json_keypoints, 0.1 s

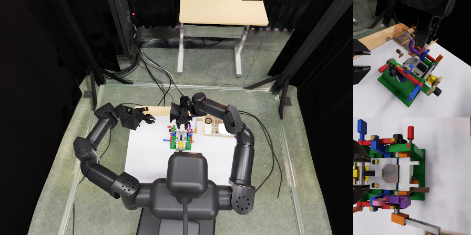R 436 8 194, -21 1 -98, -4 -100 0, 31. L 472 196 210, 5 -81 -59, -58 46 -67, 15. Camera -88 36 1337, 46 1 -89, 3 -100 1
{"right": {"points": [461.6, 6.9, 310.8, 437.2, 33.1, 193.5, 435.2, -18.0, 193.6]}, "left": {"points": [466.1, 292.7, 281.1, 461.9, 204.0, 198.4, 482.5, 187.9, 222.2]}}

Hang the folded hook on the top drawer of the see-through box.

{"right": {"points": [461.4, 7.2, 310.1, 436.7, 33.8, 193.0, 434.6, -16.6, 192.8]}, "left": {"points": [466.1, 292.8, 281.0, 461.9, 204.0, 198.4, 482.4, 188.0, 222.1]}}
